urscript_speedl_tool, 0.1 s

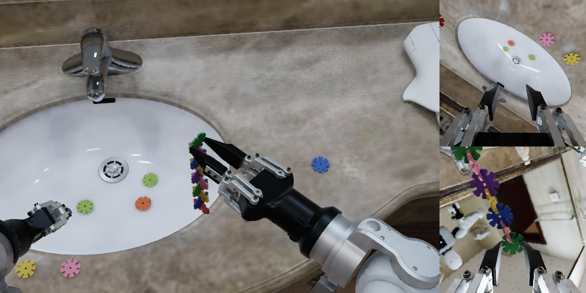R -20 687 419, -77 0 64, -59 -39 -71, 31. L -234 814 376, 15 81 56, -80 44 -41, 44. Camera 963, 0 85 52, 100 0 0

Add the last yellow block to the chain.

speedl(in_tool([0.000, 0.000, 0.000, 0.00, 0.00, 0.00]), a=5) # right
rq_move(212) # right
speedl(in_tool([-0.039, 0.135, 0.050, -0.58, 0.34, -0.40]), a=5) # left
rq_move(146) # left
